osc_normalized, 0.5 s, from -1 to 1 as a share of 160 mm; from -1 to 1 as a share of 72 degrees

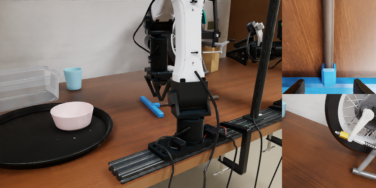R 232 -179 175, 91 40 -8, 41 -89 21, 95. L 270 143 43, 1 0 -100, -97 23 -1, 47. Camera -407 649 329, 80 -51 -31, -54 -84 -1

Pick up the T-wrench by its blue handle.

[0.000, 0.000, 0.000, 0.000, 0.000, 0.000, -1.00, 0.018, 0.002, -0.076, 0.000, 0.000, 0.001, 0.00]
